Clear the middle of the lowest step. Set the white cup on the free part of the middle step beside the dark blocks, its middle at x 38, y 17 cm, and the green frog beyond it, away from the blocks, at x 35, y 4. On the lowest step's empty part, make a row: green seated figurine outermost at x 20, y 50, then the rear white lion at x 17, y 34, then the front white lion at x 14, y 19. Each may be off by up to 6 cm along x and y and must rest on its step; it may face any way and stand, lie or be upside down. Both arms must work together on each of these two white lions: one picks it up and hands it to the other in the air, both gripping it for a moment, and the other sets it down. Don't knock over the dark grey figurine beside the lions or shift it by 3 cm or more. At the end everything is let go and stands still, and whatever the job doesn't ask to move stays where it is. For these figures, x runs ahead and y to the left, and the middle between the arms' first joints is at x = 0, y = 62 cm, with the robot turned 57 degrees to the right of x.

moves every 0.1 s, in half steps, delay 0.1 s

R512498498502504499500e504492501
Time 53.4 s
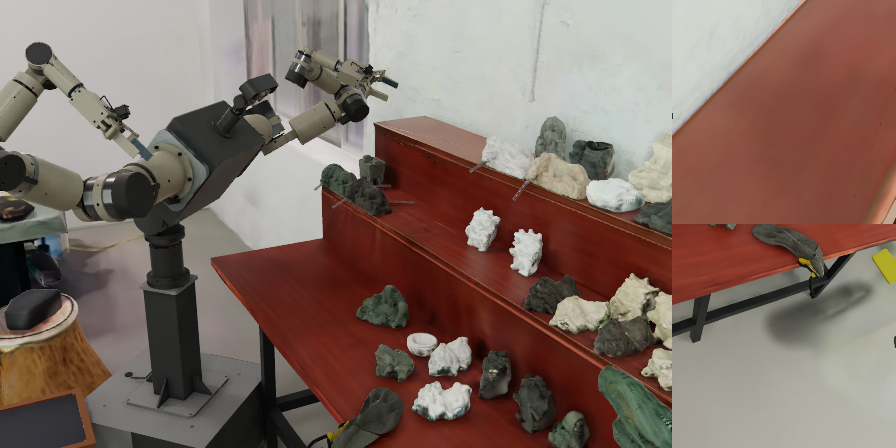C520 R402594610572564472493466406076e317590603 L549593807588538470457534416076e509603869

R546490492504512499500e522468503
R590488489505518496500e546442503
R627494492504520494500e568426501
R652508502505516496500e592420501
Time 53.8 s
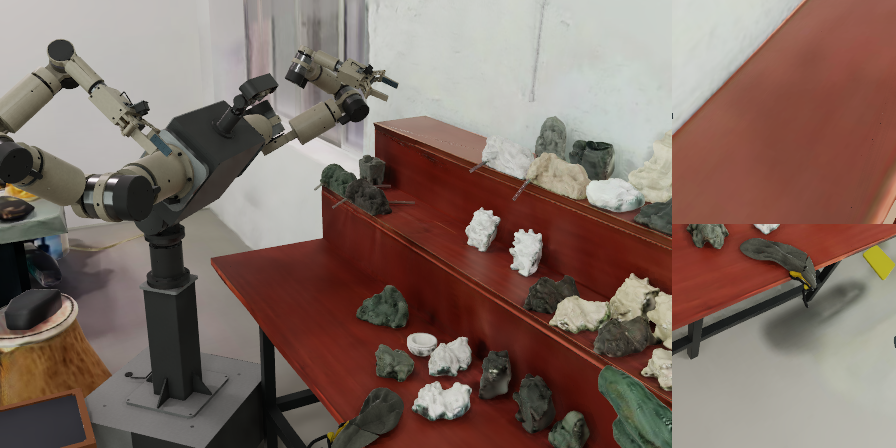C520 R416592608571562467482470406076e324582603 L549593807588538470457534416076e509603869

R663530521508508497500e607426497
R656550541508500497500e613440495
R635562555508494499500e609456494
R602562557510492503500e590472495
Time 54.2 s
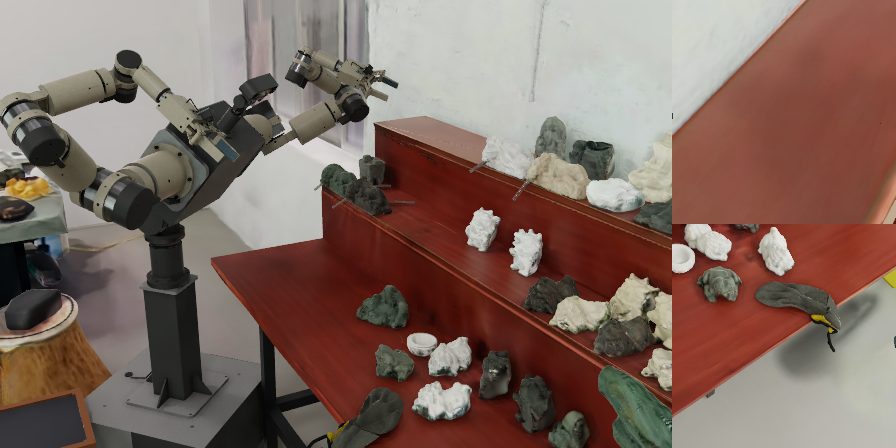C520 R450598615572561467477476406076e344568603 L549593807588538470457534416076e509603869

R557544539508494504500e556486497
R520520514e518496498
R503504501
hold
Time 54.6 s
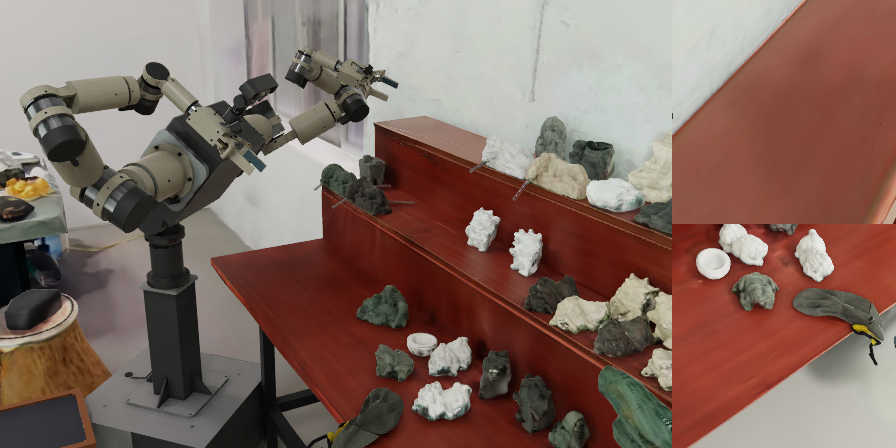C520 R461605621572563472481480404076e356565602 L549593807588538470457534416076e509603869

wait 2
R506502500e504498501
R521506494500506500500e525492504
R543514489503512501500e551486507
R565524487503516501500e576484511
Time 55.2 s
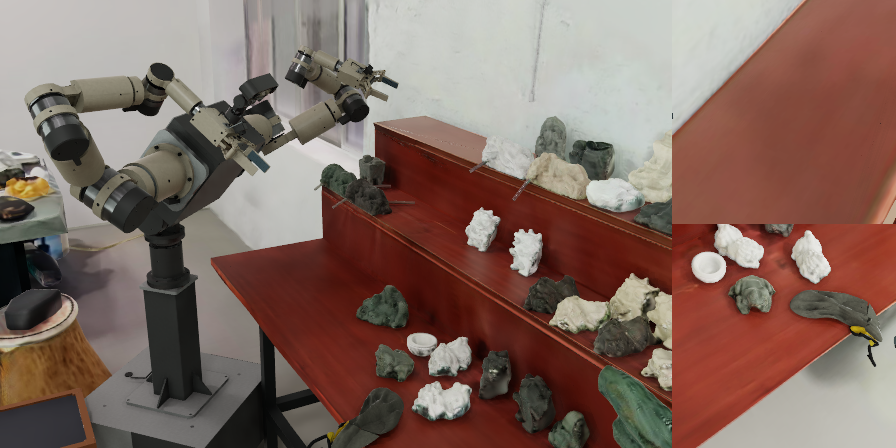C520 R463605620572563471479480404076e357564603 L549593807588538470457534416076e509603869

R583534489503518501500e599486515
R598548494504520501500e619494518
R610566503504520499500e635508521
R616582515503516497500e644524526
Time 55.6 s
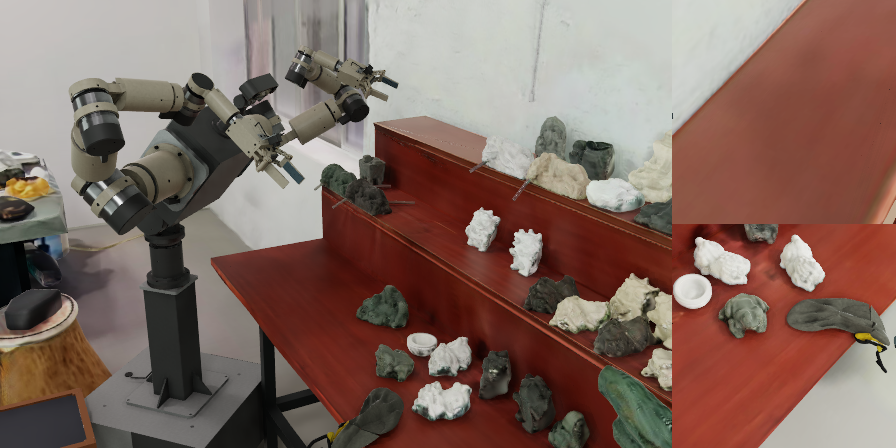C520 R483614618567563462464483408076e382563607 L549593807588538470457534416076e509603869

R620598531505514496500e648540533
R616612549506512494500e649558540
R608624569510508492500e640574545
R595632587512504491500e626586548
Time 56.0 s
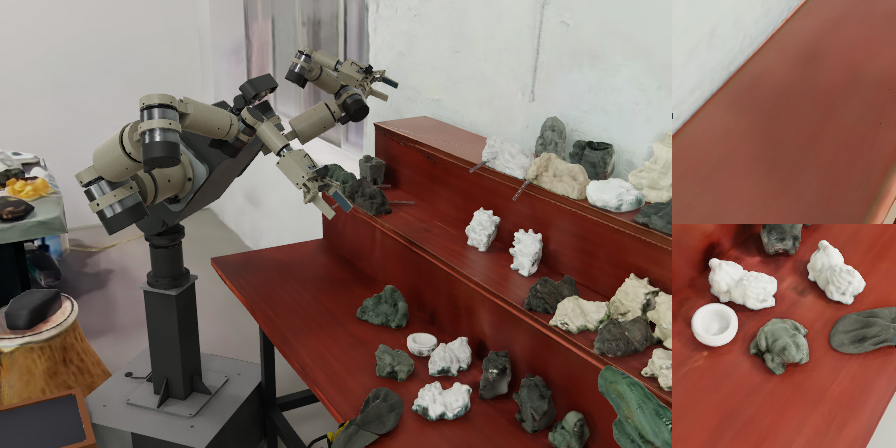C520 R509634626566562458453490412076e413572614 L549593807588538470457534416076e509603869

R581632598514500491500e610594551
R562626607516498490500e591596550
R545616607518498491500e574592550
R531602602519496493500e555582546
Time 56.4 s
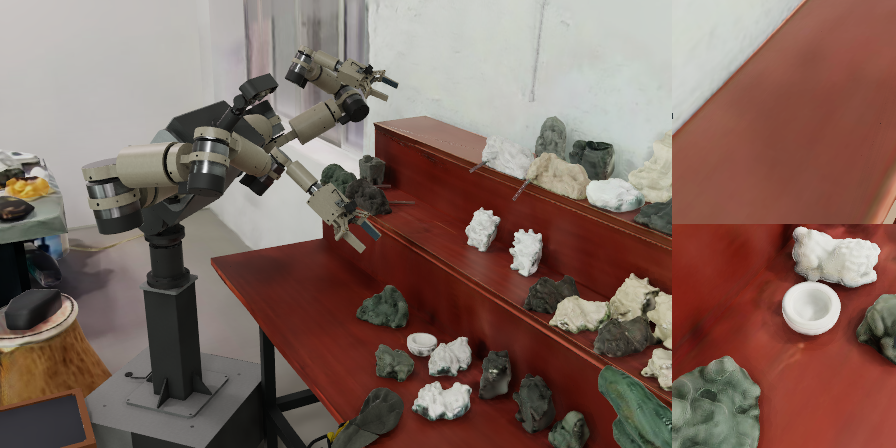C520 R525661647571560464452504412076e435591625 L549593807588538470457534416076e509603869

R518580589517498494500e540570541
R510558569511498496500e527552533
R504534541506498498500e513530519
R501512515e505512507
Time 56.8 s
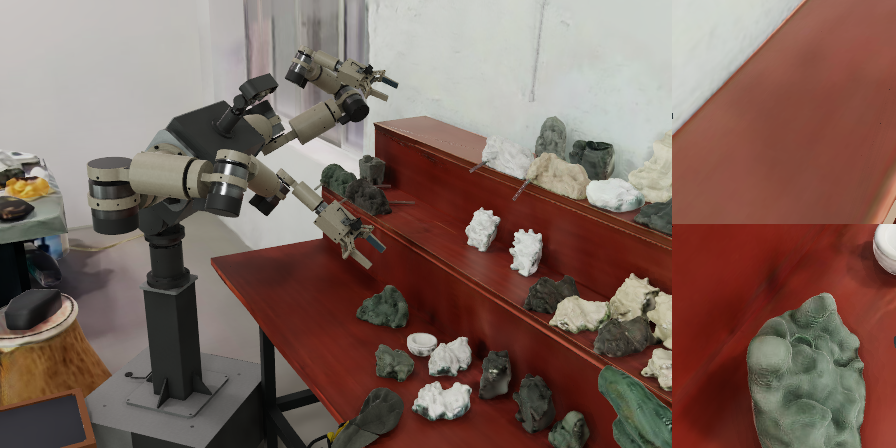C520 R529676664574561472454515412076e443604632 L549593807588538470457534416076e509603869

hold
hold
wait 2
R510524498e505518502
R531578497e516560509
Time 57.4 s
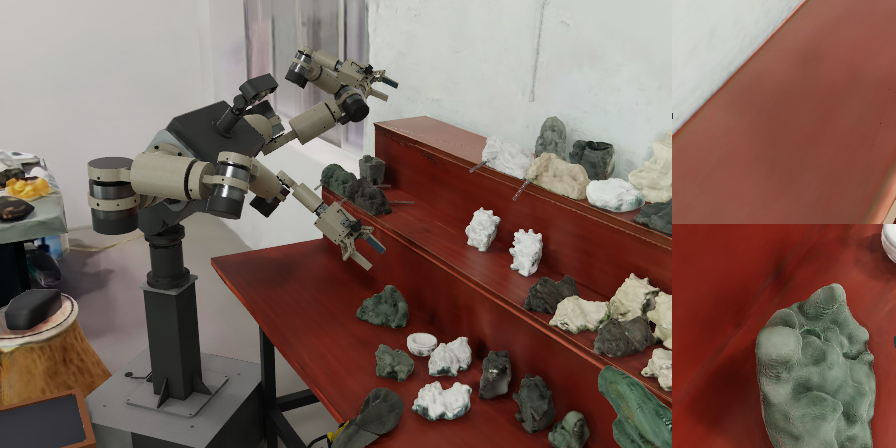C520 R530678665574561472454515412076e444607634 L549593807588538470457534416076e509603869

R541616496e519588517
R527598499e514572514
R508544499e504530505
R500508500
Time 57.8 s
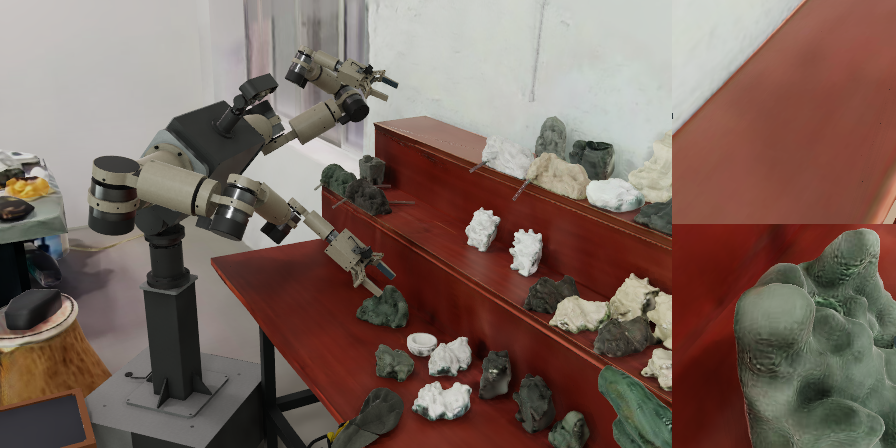C520 R536696664574561472455515412076e447620636 L549593807588538470457534416076e509603869

hold
hold
hold
R500500500502500499460
R500500500502500499460
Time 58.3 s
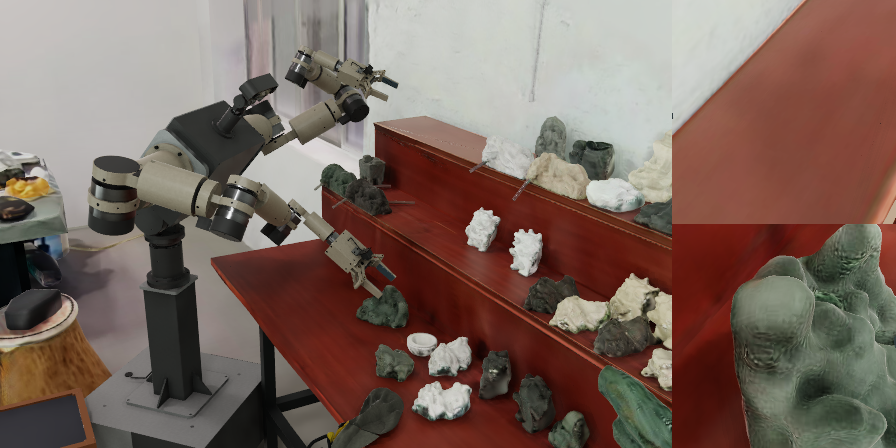C520 R536696664574561472455516412072e447620636 L549593807588538470457534416076e509603869

R500500500500500500460
R500500500500500500460
R500500500500500500466
R500502500500500500472
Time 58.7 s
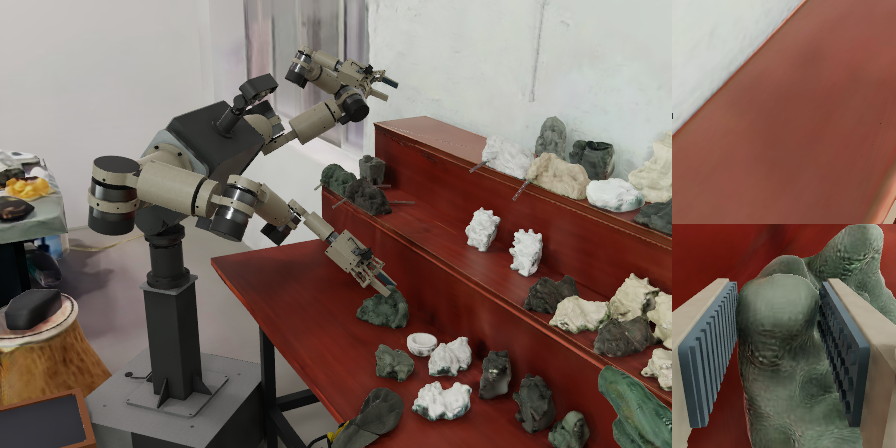C520 R536696664575560472455515412029e447620636 L549593807588538470457534416076e509603869

R500502500500500500472
R500502500500500500472
R498498501
R498496501
R494484500
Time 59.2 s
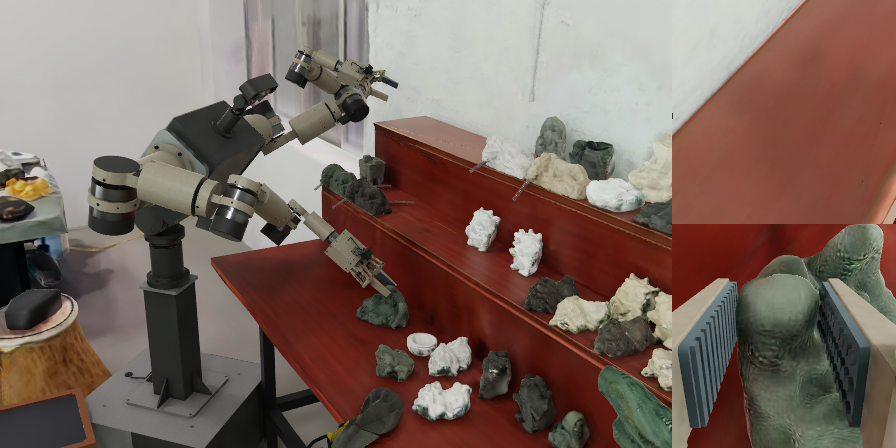C520 R536696664574561472454515412029e447620636 L549593807588538470457534416076e509603869

R491470499
R487450498
R482436496
R490460497
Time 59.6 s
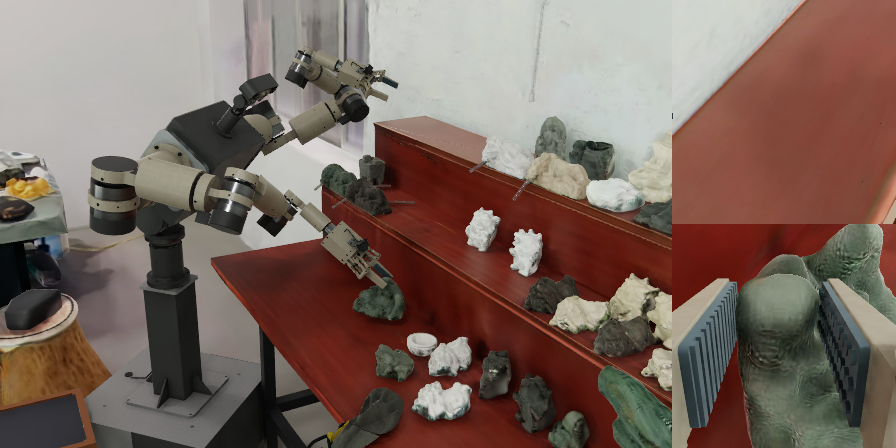C520 R533688664574561472454515412029e446615635 L549593807588538470457534416076e509603869

R498488501
hold
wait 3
R497502514501492502490e499502492
R481512554499474504490e498506484
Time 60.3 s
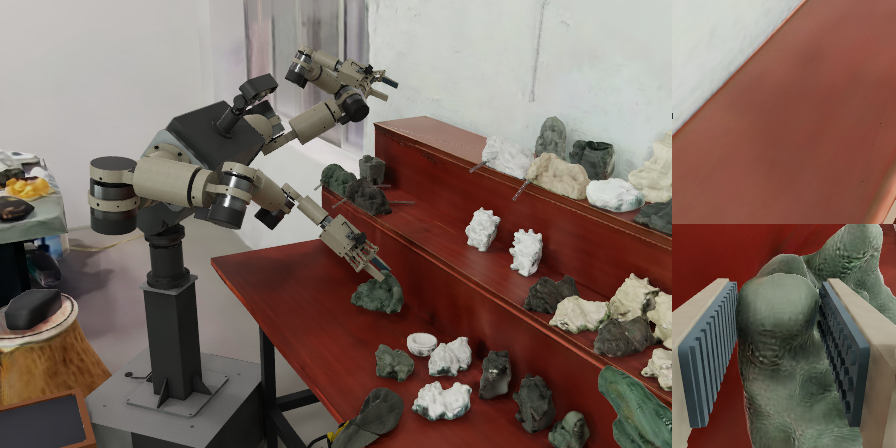C520 R532685665575561473456515412029e445612633 L549593807588538470457534416076e509603869

R459518598498452507490e497514475
R434514635496436508490e495520468
R412502651499428504490e494524466
R398484652503428501490e493522464
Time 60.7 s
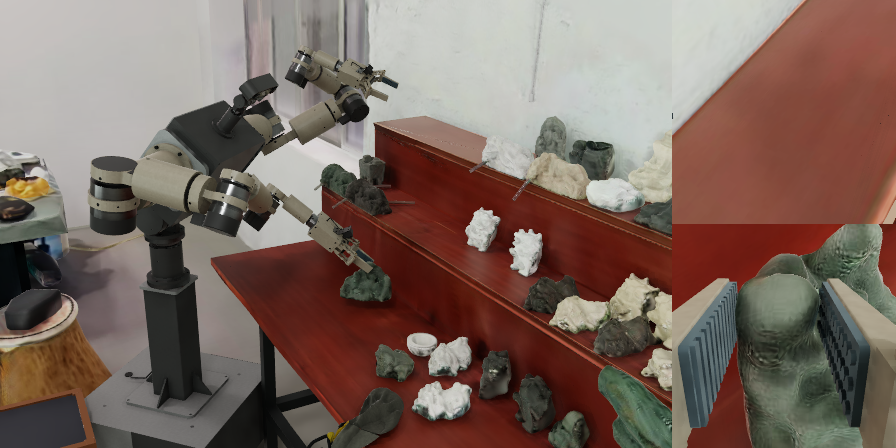C520 R524687684577564497486512402029e444614629 L549593807588538470457534416076e509603869

R396468634505436496490e493520469
R410462603506450494490e493518475
R443474559504470494490e496512482
R478490521501488497490e497504492
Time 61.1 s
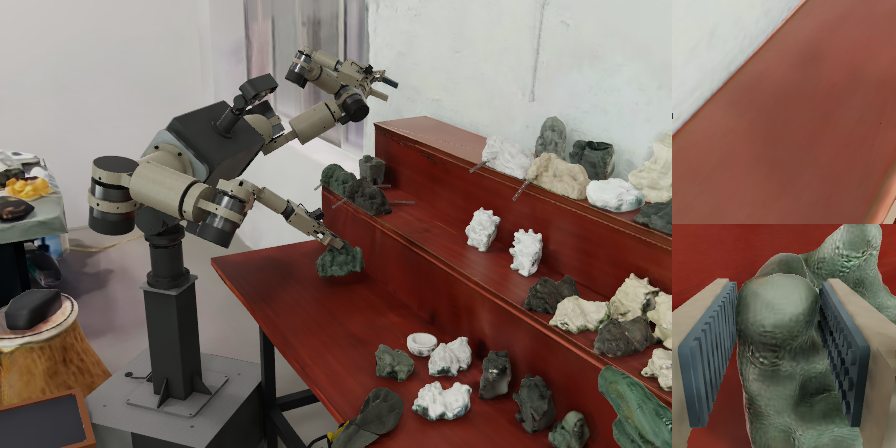C520 R502681714570561536535515408029e443619622 L549593807588538470457534416076e509603869

R496498501
hold
hold
hold
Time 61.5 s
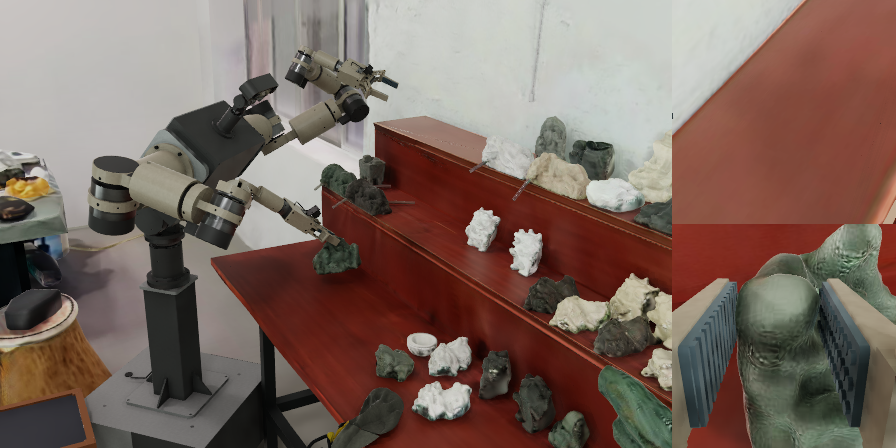C520 R500680716569561539538515409029e443619622 L549593807588538470457534416076e509603869

R491506512501494502490e501504502
R471520543498480505490e505510509
R443534576494462506490e509518520
R416540603494448506490e512524528
R398538616495440504490e512528534
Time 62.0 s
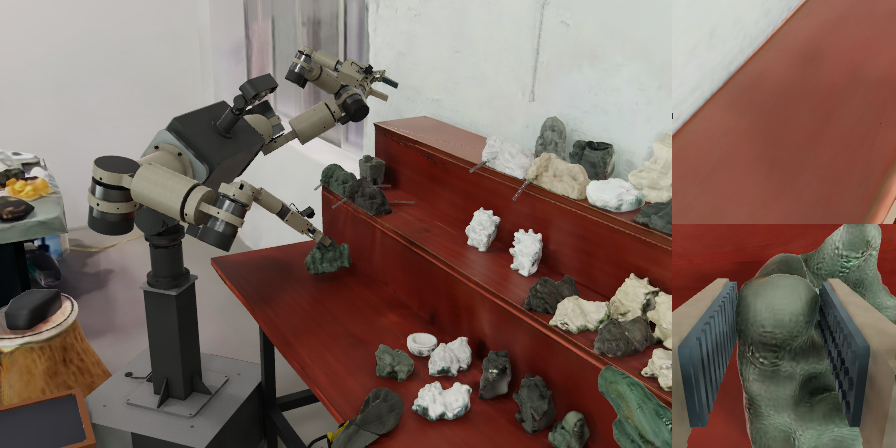C520 R491686728557564551556514418029e444622624 L549593807588538470457534416076e509603869

R384526619501436502490e511530536
R383512611506438500490e510528533
R396502593508446497490e507526531
R416496569508460497490e505520526
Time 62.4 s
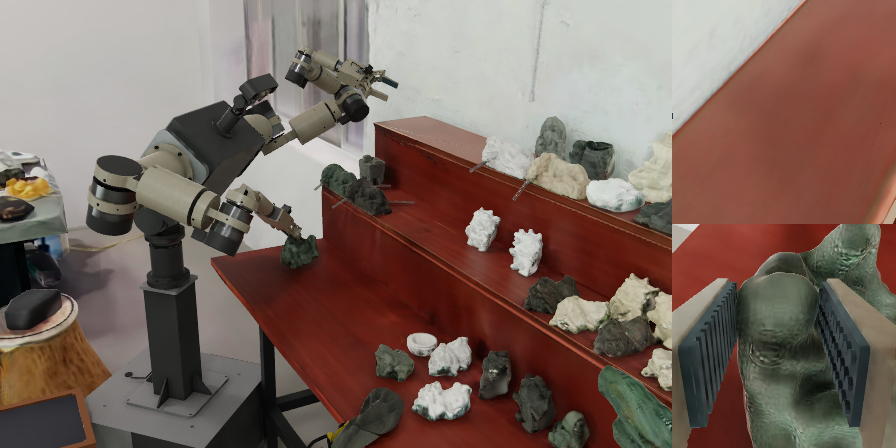C520 R467690752528564572587515453029e446628631 L549593807588538470457534416076e509603869

R449494540508476499490e503512514
R482498515504492499490e501504504
hold
hold
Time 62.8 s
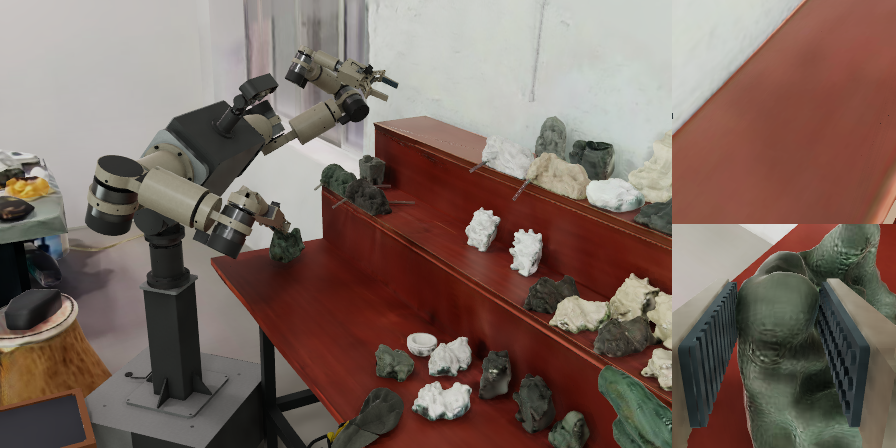C520 R458689759518560578593515467029e447630634 L549593807588538470457534416076e509603869

hold
hold
R500510500e501494504
R500532500e501492508
R499540496e501496508
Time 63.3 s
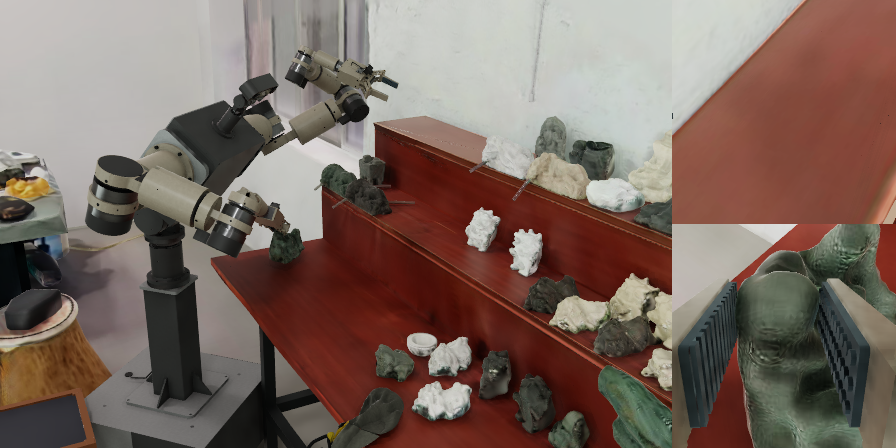C520 R458691760518560578593515467029e447629634 L549593807588538470457534416076e509603869

R499522496e501498504
R500504500
hold
hold
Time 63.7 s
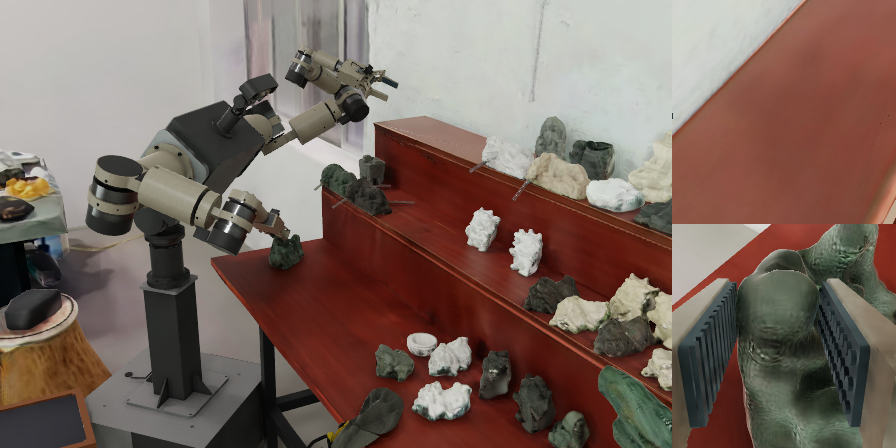C520 R458695759518560578593515467029e447629635 L549593807588538470457534416076e509603869

hold
R500500500500500500540
R500500500500500500540
R500500500498500501540
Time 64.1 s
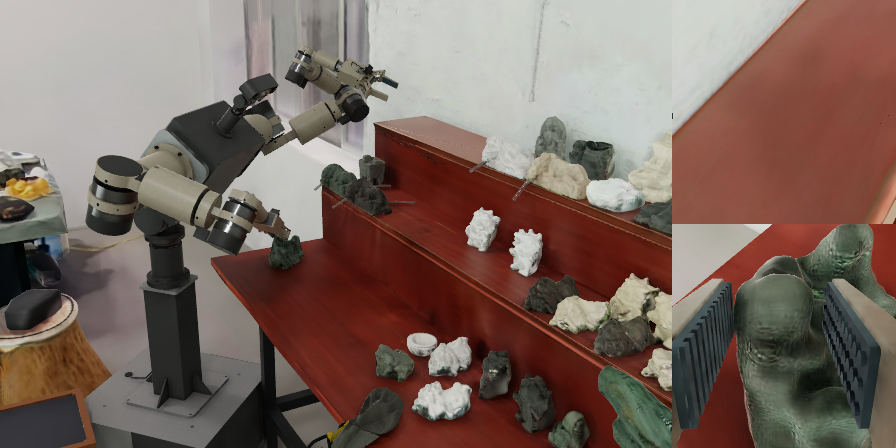C520 R458695759518560578593515467042e447629635 L549593807588538470457534416076e509603869

R500500500498500501524
R500500500500500500509
hold
hold
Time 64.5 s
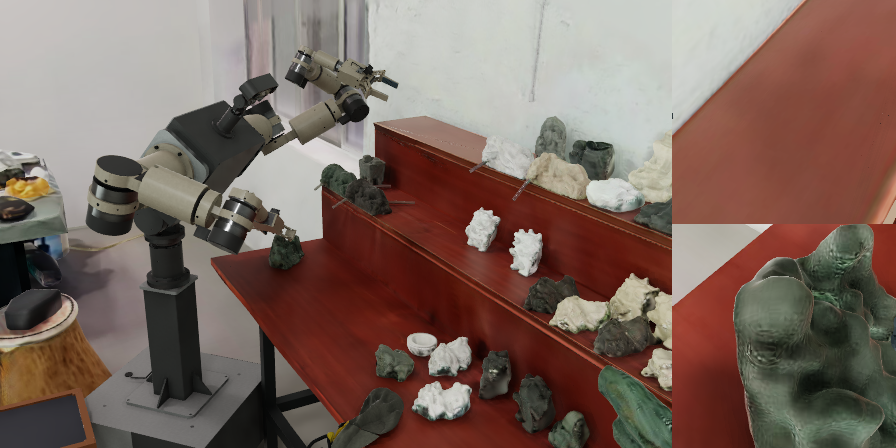C520 R457695759518561578593515467075e447628635 L549593807588538470457534416076e509603869

hold
hold
R496456484
R495412468
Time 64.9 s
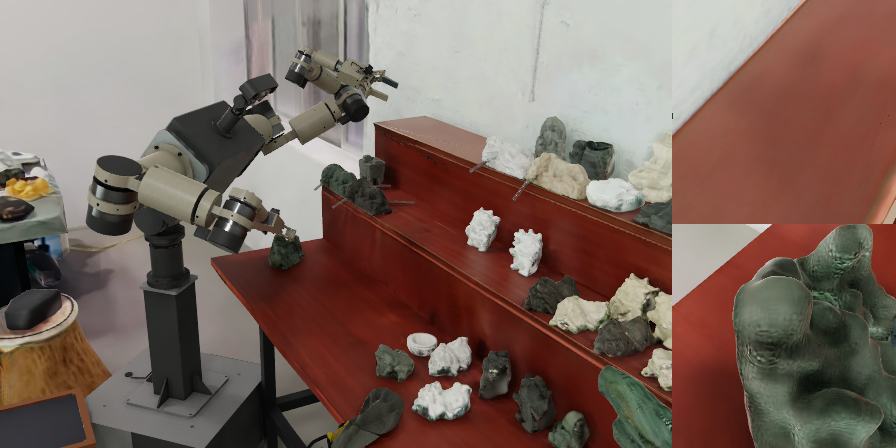C520 R457693759518561578593515467075e447626635 L549593807588538470457534416076e509603869

R500442477
R502486493
hold
hold
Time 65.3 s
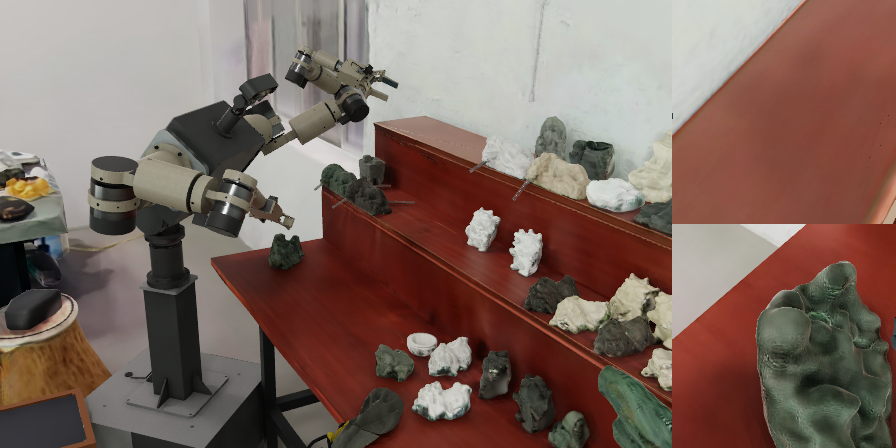C520 R457684755518561577593515467075e445616631 L549593807588538470457534416076e509603869

R515506495499502503500e499496498
R554520474496510501500e498498488
R605534445494520500500e495504474
R648548410494530500500e491510463
R679554373494540500500e488512455
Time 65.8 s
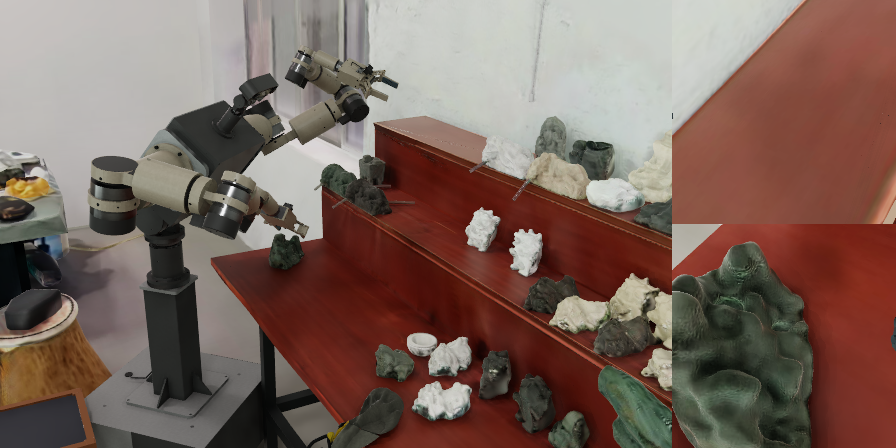C520 R473689747525563573589515456075e444616628 L549593807588538470457534416076e509603869

R697558333492546501500e484512450
R701552297491548499500e481512447
R693542264492552496500e478512444
R672530237494552494500e473512444
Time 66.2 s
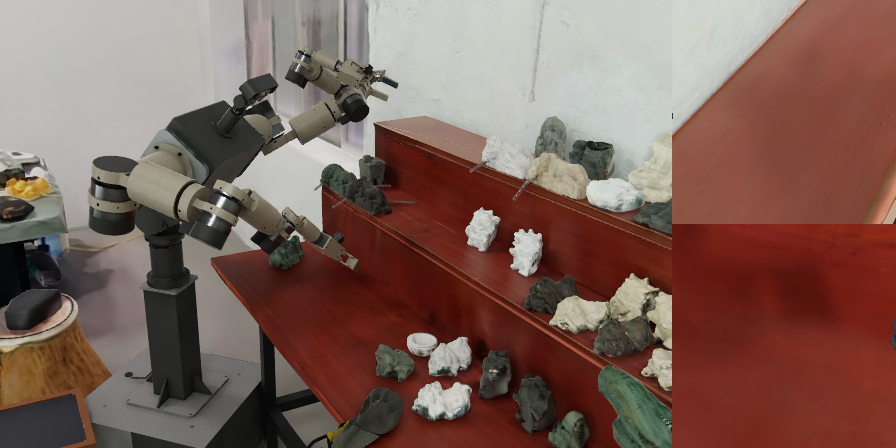C520 R515701708548567556568511428075e441619617 L549593807588538470457534416076e509603869

R646518223495550491500e472512446
R615504226494548489500e472512453
R581494245494542489500e474508458
R553486283494534489500e477508466
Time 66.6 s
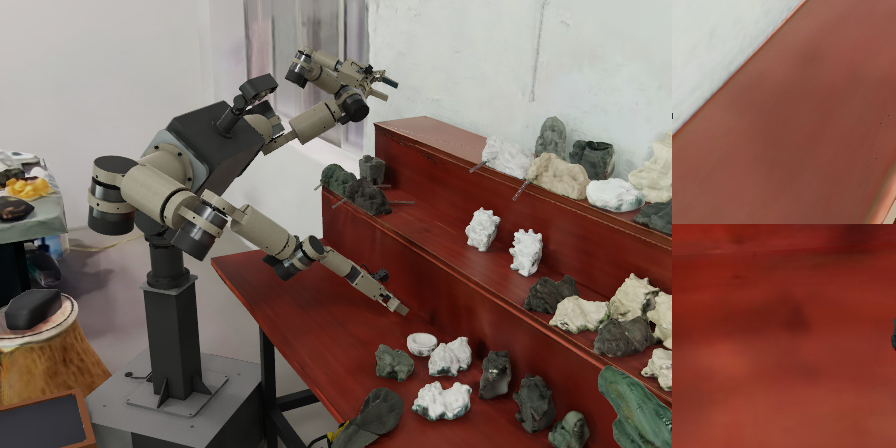C520 R544703650569564532538504408075e435621607 L549593807588538470457534416076e509603869

R531488333495526491500e482506475
R516492403498516494500e491504486
R505496466e496502495
R501498496
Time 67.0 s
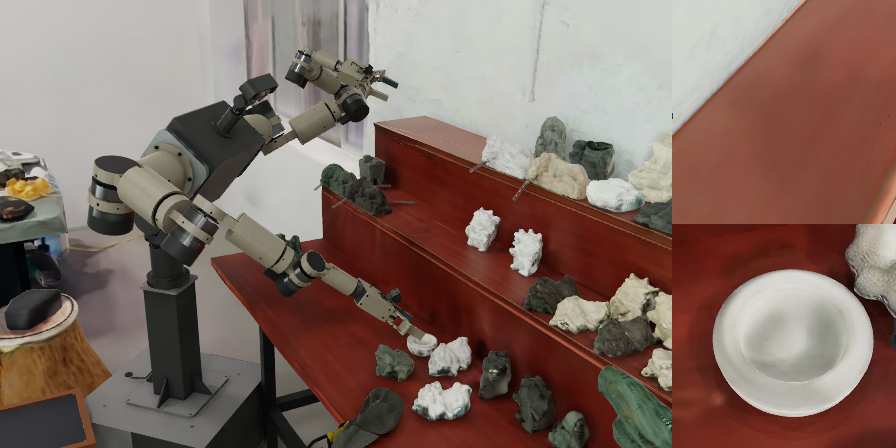C520 R550701621577561518523500403075e432622602 L549593807588538470457534416076e509603869

hold
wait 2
R506514498e509508512
R518542498e521534529
R524564502e526558537
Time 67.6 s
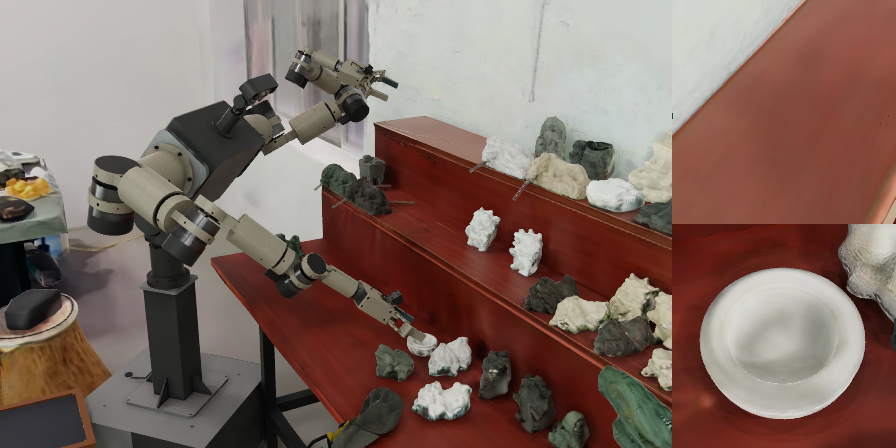C520 R552703620577561518522500403075e433624604 L549593807588538470457534416076e509603869

R515554505e520550531
R506524504e507522514
R501506502
hold
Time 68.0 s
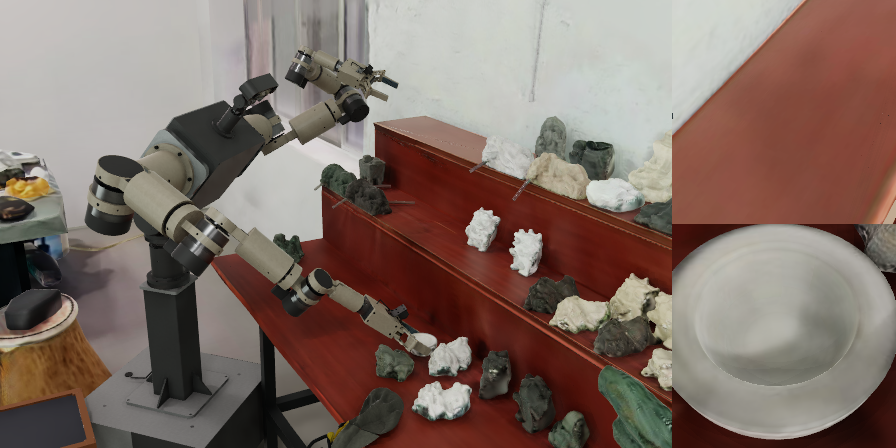C520 R555711620577561518523500403075e436631608 L549593807588538470457534416076e509603869

hold
hold
R500500500498500501460
R500500500498500501460
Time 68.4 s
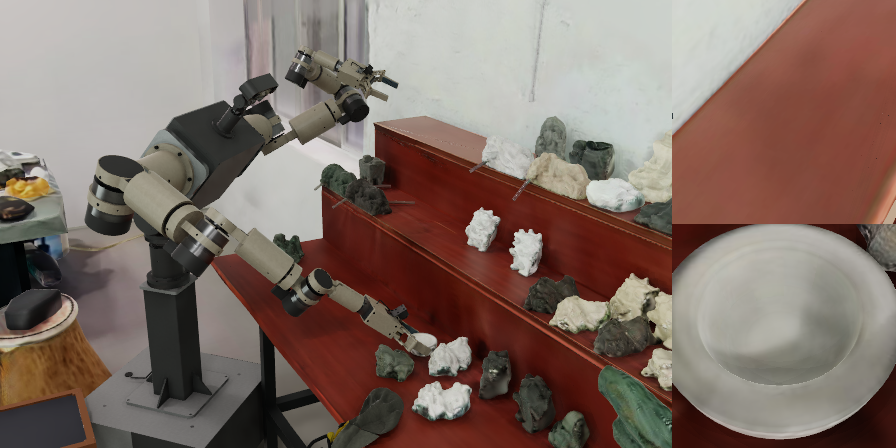C520 R554712620577561518523500403075e436631608 L549593807588538470457534416076e509603869

R501500502500498500460
R500500500500500500460
R500500500500500500460
R500496500
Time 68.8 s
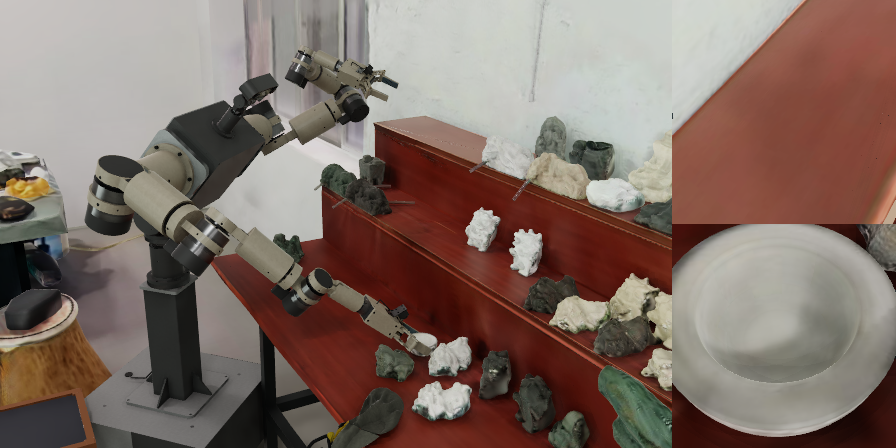C520 R554712620577561518523500403071e436631609 L549593807588538470457534416076e509603869

R499496498
R494484502
R491472503
R485450501
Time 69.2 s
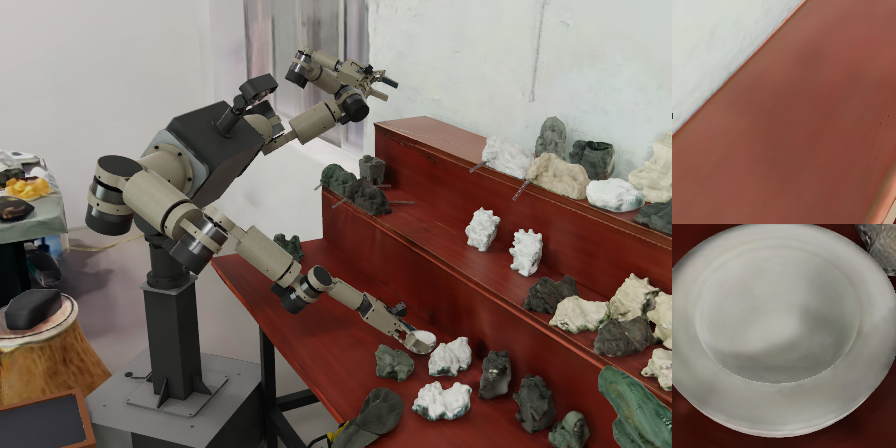C520 R554709621577562518523500403071e435628607 L549593807588538470457534416076e509603869

R481436501
R473414508
R466398517
R464392517
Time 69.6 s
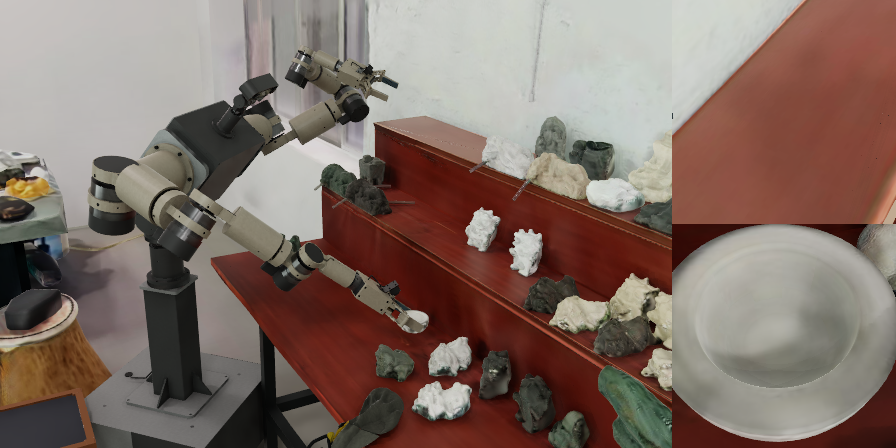C520 R548694623577562518523500403071e430616601 L549593807588538470457534416076e509603869

R465394515
R481438507
R496484501
hold
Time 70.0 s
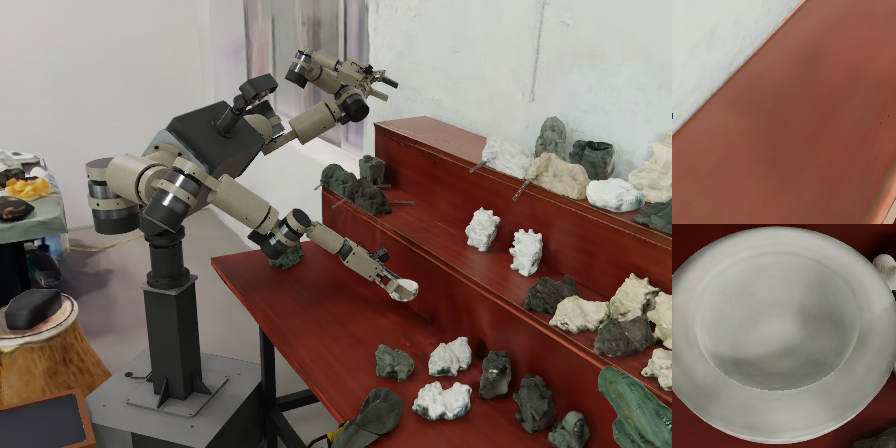C520 R543678625577561518523500403071e424601600 L549593807588538470457534416076e509603869

hold
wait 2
R505494507e504498505
R514480533501496497490e510492516
R527462567502490493490e517492524
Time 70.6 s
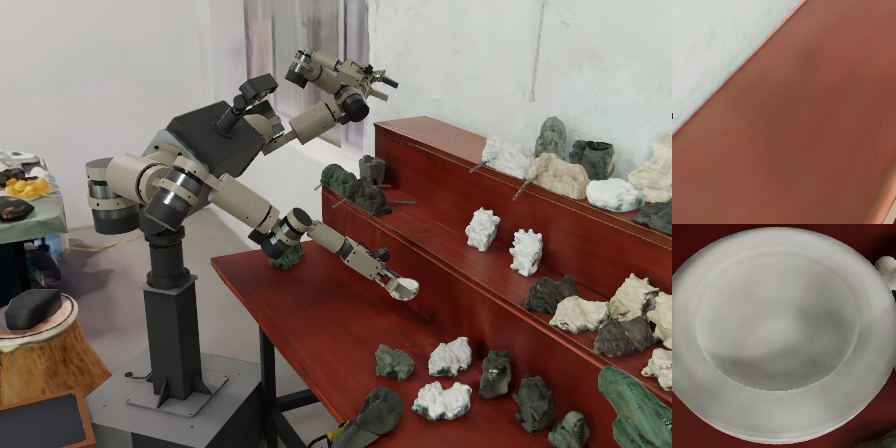C520 R544677627577561519524500403071e425600601 L549593807588538470457534416076e509603869

R533448597505486492490e524488536
R533438624505482492490e527480552
R524436642504478492490e529476562
R514438657502476495490e529476568
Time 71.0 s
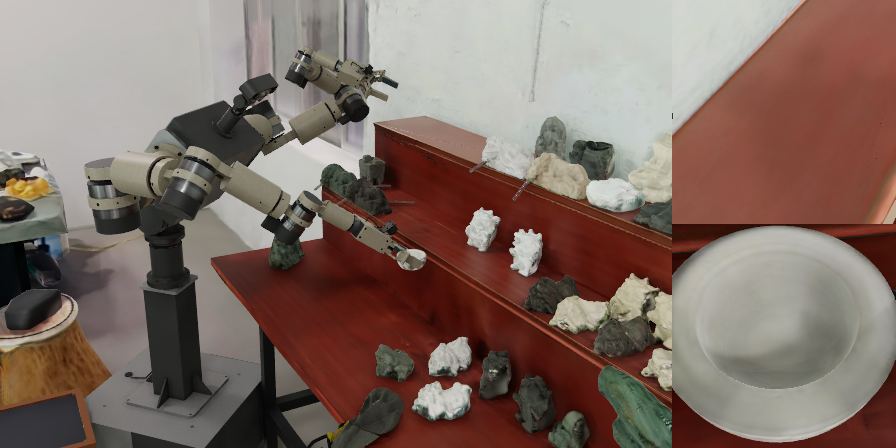C520 R550667646578556528533502406071e429597608 L549593807588538470457534416076e509603869

R501444661502476499490e527476573
R490456659498476501490e522474577
R479466648495478504490e518476579
R473476631493480505490e512478574
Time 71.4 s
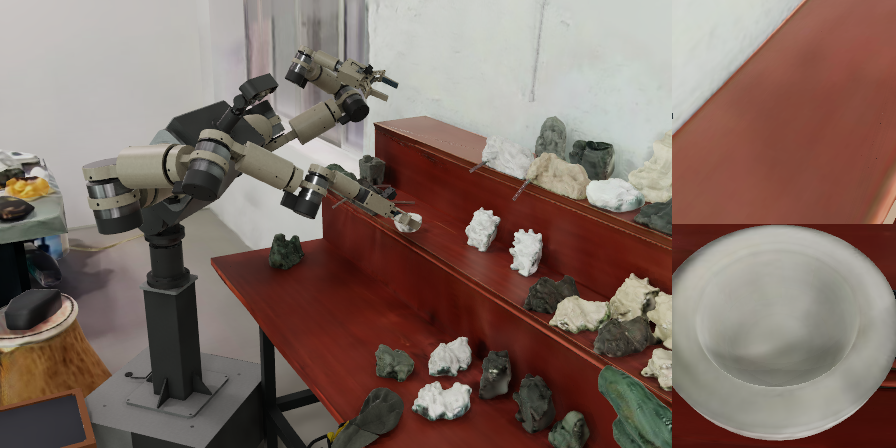C520 R549654684571555544551503414071e435591626 L549593807588538470457534416076e509603869

R472484610493484505490e508482567
R472492587493488505490e503486556
R480496561492492503490e501490542
R489498534496496501490e501494525
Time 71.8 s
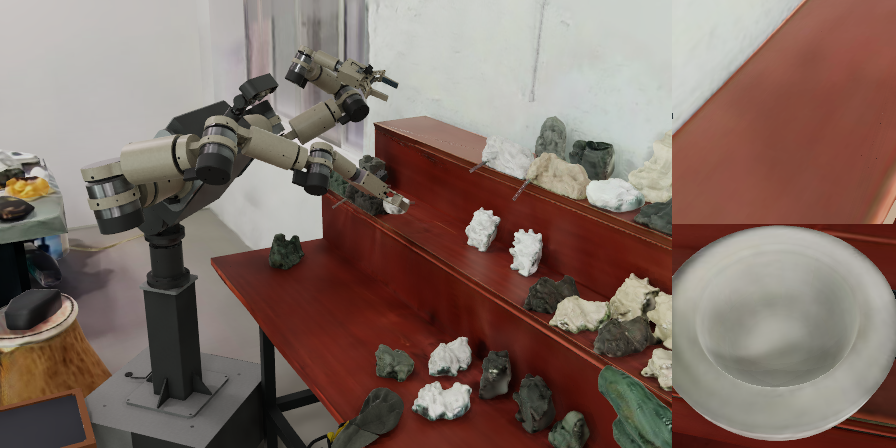C520 R544652705564560548560500420071e436588638 L549593807588538470457534416076e509603869

R497498514e502498510
hold
hold
hold
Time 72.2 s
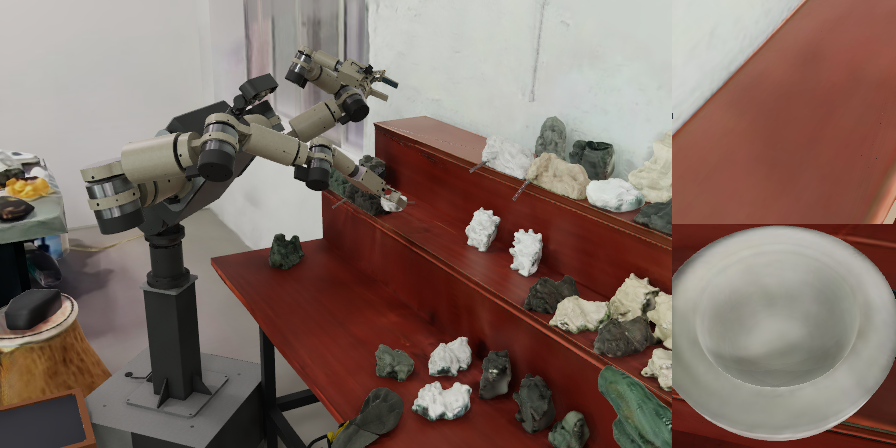C520 R543651708563561548561500421071e437588642 L549593807588538470457534416076e509603869

hold
R508508504e505508509
R524528513e520532525
R539550524498500501490e533558539
R542558534e536572546
R534550534e528566543
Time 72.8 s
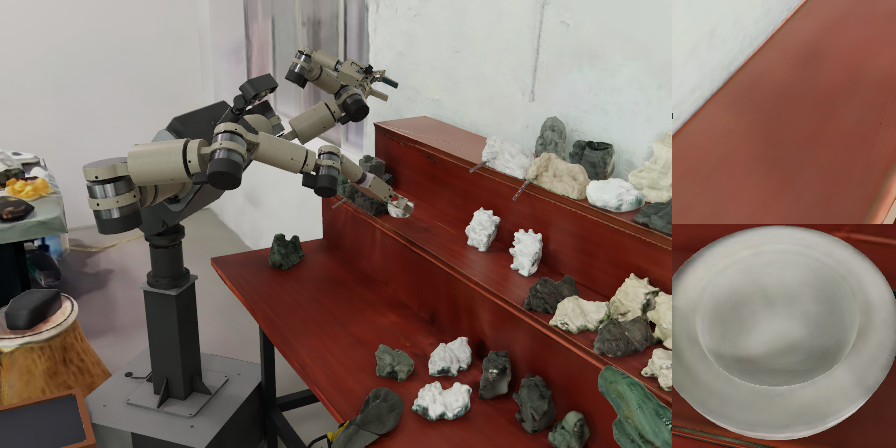C520 R549658712563561548561499420071e441595647 L549593807588538470457534416076e509603869

R520532525e515544531
R507514512e505518513
R501504502
hold
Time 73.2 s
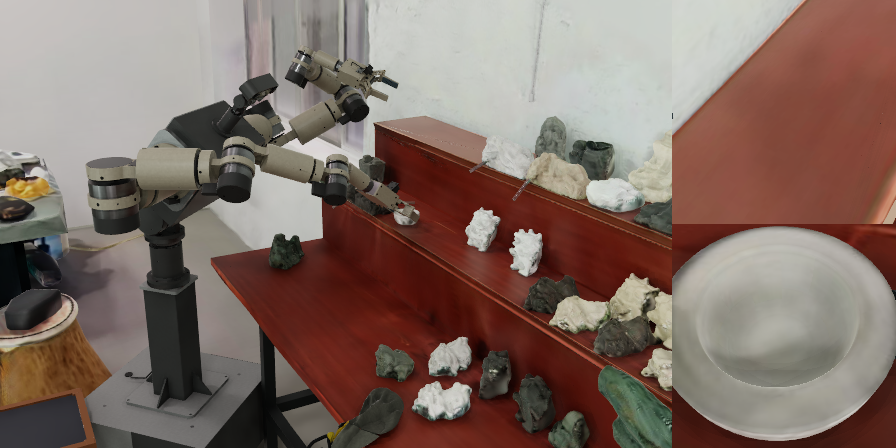C520 R553664716563561548561500421071e444603652 L549593807588538470457534416076e509603869

hold
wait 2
R500500500500500500514
R500500500500500500506
R500500500500500500505
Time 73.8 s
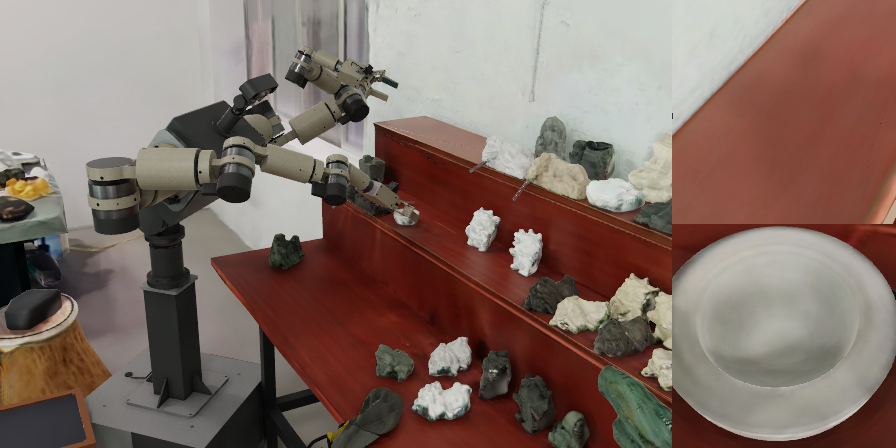C520 R553664716563561548561500421072e444603652 L549593807588538470457534416076e509603869

hold
hold
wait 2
R488456491
R476410481
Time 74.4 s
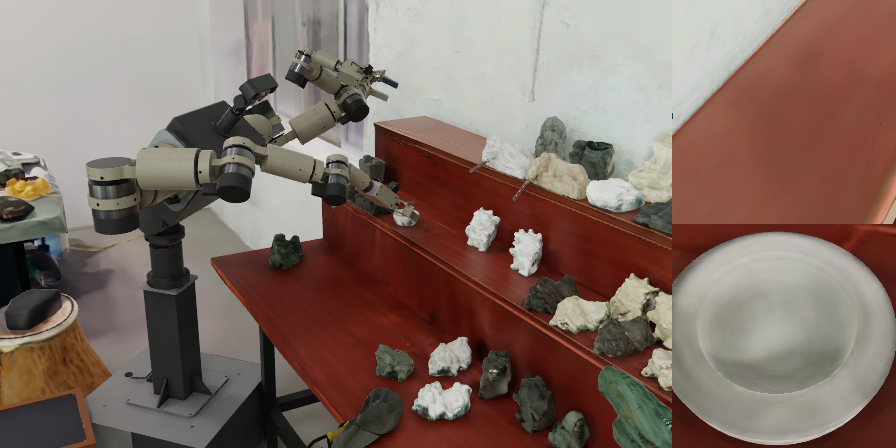C520 R552662716563561548561500421075e443601651 L549593807588538470457534416076e509603869

R461406468502500499480
R448418457502502499480
R439424450500502500485
R433428446
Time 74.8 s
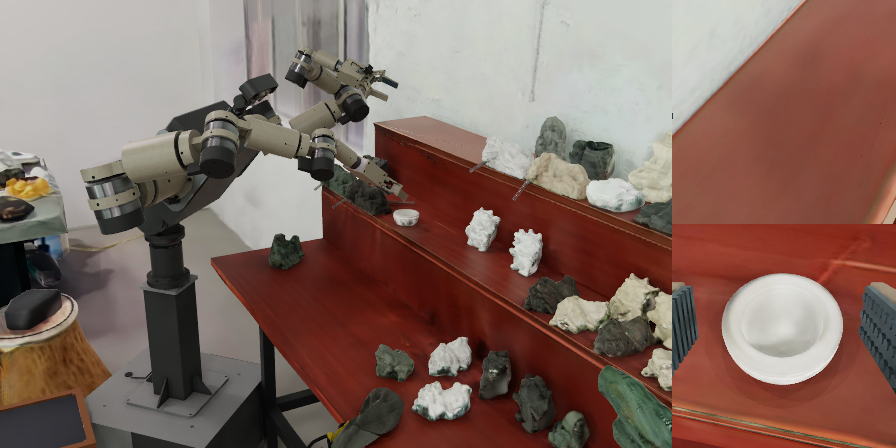C520 R542644709563561548560501420056e435585643 L549593807588538470457534416076e509603869

R462458467
R493486492
R500500500
hold
